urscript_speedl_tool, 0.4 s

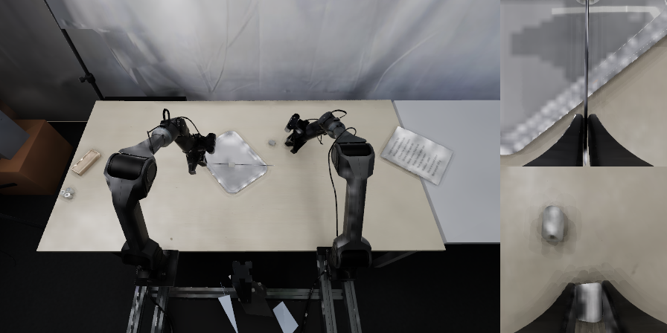R 161 909 657, -53 82 23, 40 0 92, 18. L -179 863 524, 26 97 0, -3 0 -100, 2. Camera 930, 0 86 51, 100 0 0

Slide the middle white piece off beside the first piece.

speedl(in_tool([0.001, 0.001, 0.000, 0.00, 0.00, 0.01]), a=5) # right
rq_move(174) # right
speedl(in_tool([0.000, 0.000, 0.000, 0.00, 0.00, 0.00]), a=5) # left
rq_move(255) # left
